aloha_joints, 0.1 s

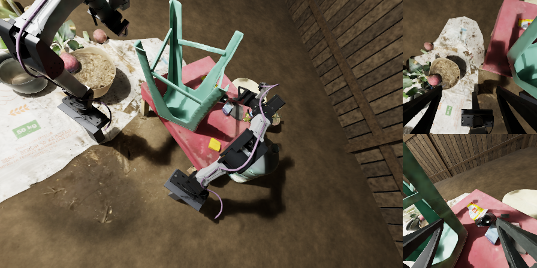R joints -8 103 80 -8 -50 -4, 496 -248 637, 65 69 -33, 60 -72 -34, 90. L joints 12 74 91 -79 5 11, 277 352 682, 48 1 -88, 0 -100 -1, 90. Camera -200 -163 1264, 48 -4 -88, 52 -79 32
[0.210, 1.294, 1.587, -1.371, 0.090, 0.188, 1.00, -0.132, 1.793, 1.397, -0.144, -0.879, -0.071, 1.00]

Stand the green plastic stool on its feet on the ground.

[0.210, 1.294, 1.587, -1.371, 0.090, 0.188, 1.00, -0.107, 1.900, 1.362, 0.172, -1.110, -0.042, 1.00]
